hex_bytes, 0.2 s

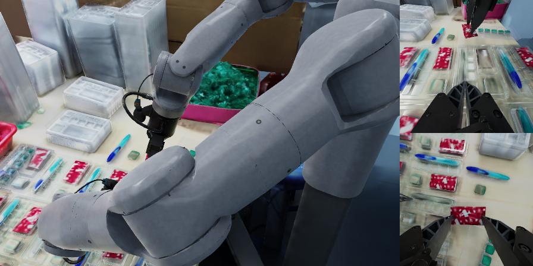R -104 704 747, -25 97 3, 12 0 99, 55. L -162 747 592, 18 70 69, 96 1 -26, 0. Camera 759, 1 65 76, 100 -2 0

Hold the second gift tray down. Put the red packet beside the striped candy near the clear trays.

8619578238008008006A4800800800800800800FFF
